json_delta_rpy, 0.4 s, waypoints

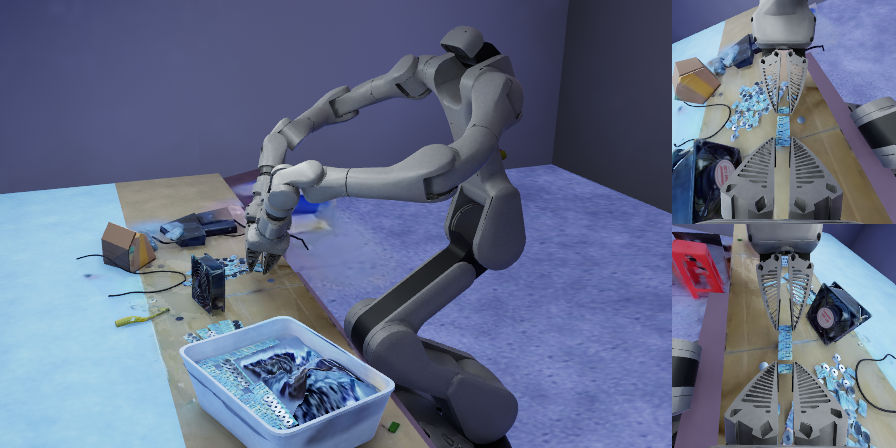R 547 -90 55, 32 54 -78, 95 -23 23, 26. L 564 -5 73, 7 -57 -82, -94 23 -24, 26. Camera 969 1685 823, -32 -88 -34, -94 34 0

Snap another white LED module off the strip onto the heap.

{"right": {"position": {"x": 26.4, "y": -43.3, "z": -15.6}, "rotation": {"roll": 7.8, "pitch": 6.3, "yaw": -0.9}, "grip": 0.00}, "left": {"rotation": {"roll": 0.0, "pitch": -0.1, "yaw": 0.1}, "grip": 0.00}}
